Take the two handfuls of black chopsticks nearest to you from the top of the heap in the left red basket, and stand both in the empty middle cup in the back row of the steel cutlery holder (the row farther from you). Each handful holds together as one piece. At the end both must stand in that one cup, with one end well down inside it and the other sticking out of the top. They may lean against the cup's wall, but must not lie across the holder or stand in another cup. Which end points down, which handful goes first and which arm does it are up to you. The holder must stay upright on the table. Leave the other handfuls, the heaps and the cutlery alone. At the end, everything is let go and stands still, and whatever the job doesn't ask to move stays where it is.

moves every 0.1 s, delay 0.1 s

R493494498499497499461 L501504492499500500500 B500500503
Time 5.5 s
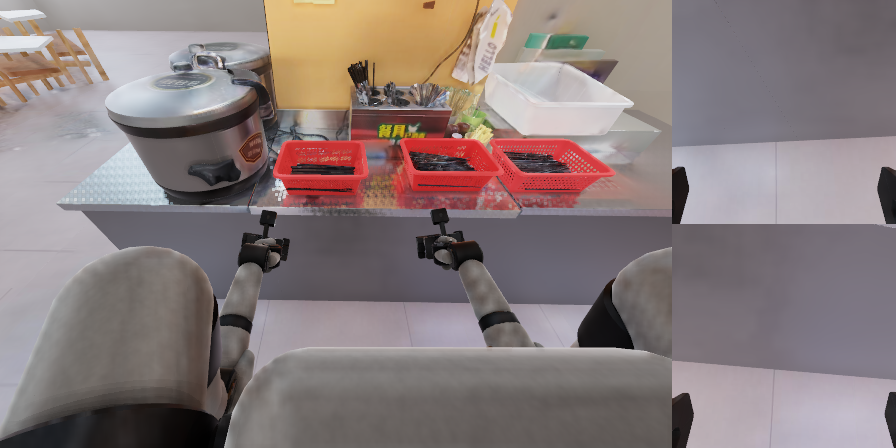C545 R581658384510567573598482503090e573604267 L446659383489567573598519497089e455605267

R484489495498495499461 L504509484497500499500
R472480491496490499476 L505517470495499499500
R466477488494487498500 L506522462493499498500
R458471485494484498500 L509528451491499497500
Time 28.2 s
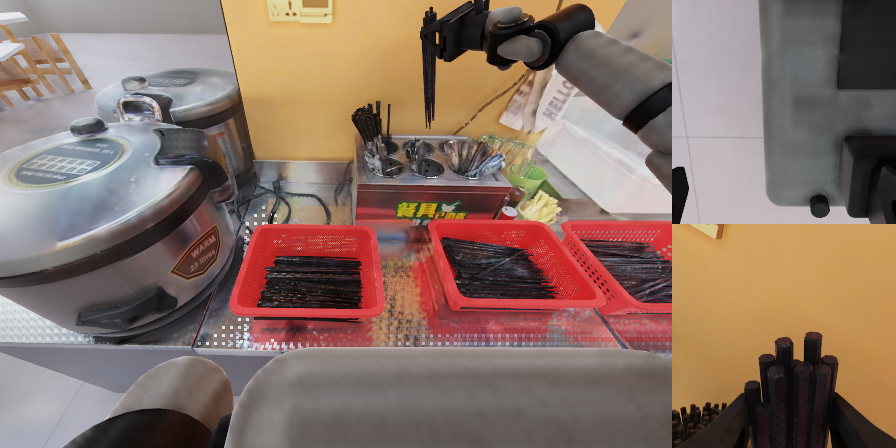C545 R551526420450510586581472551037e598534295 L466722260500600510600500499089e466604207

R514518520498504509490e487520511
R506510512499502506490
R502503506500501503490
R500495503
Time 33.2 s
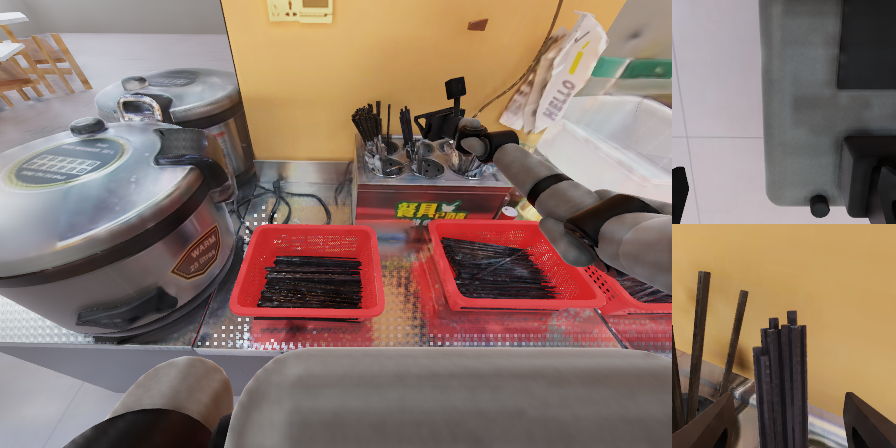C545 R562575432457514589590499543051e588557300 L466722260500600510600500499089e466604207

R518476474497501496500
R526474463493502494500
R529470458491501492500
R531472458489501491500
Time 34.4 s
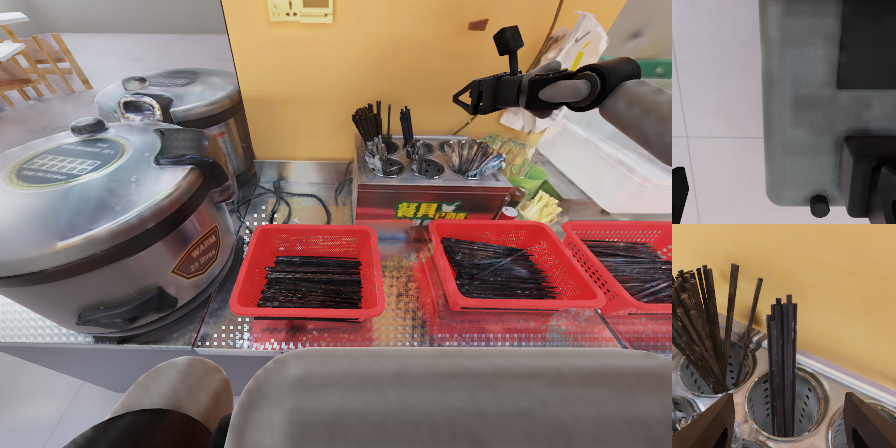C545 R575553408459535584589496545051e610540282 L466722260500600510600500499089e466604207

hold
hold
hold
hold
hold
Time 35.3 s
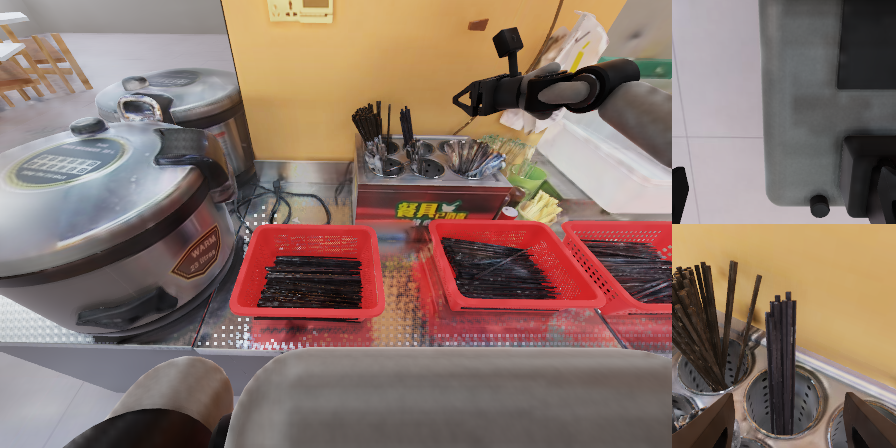C545 R575554408459536584589495545051e610540282 L466722260500600510600500499089e466604207

hold
hold
hold
hold
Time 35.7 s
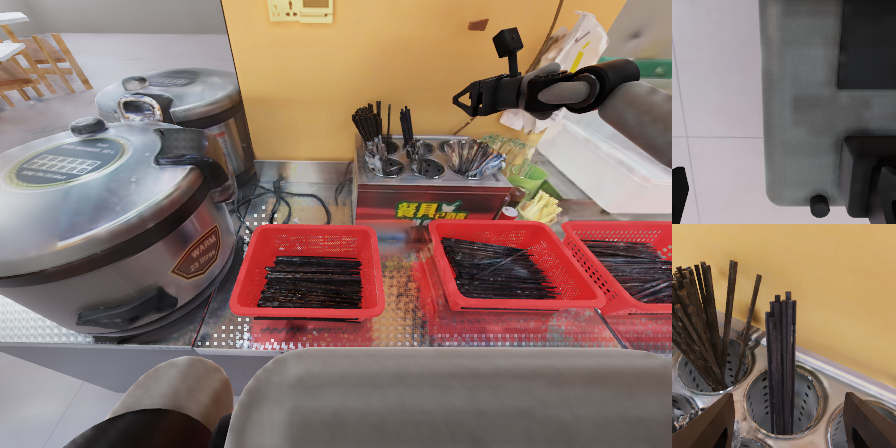C545 R575554408459536584589495545051e610540282 L466722260500600510600500499089e466604207

hold
hold
hold
hold
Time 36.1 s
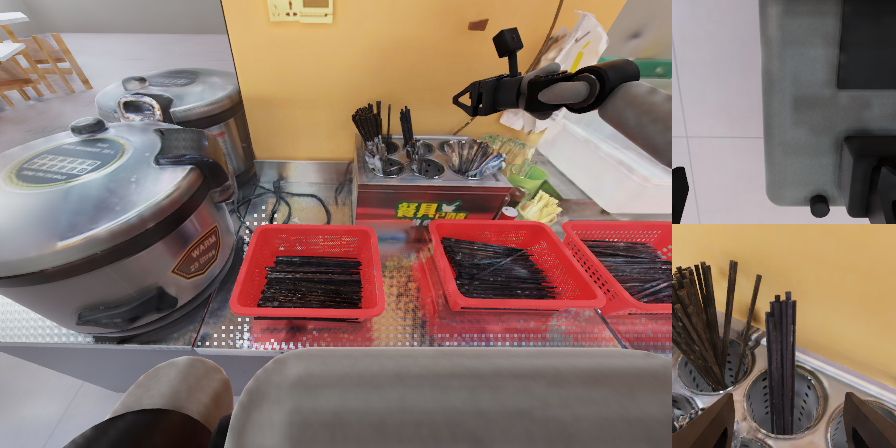C545 R575554408459536584589495545051e610540282 L466722260500600510600500499089e466604207

done
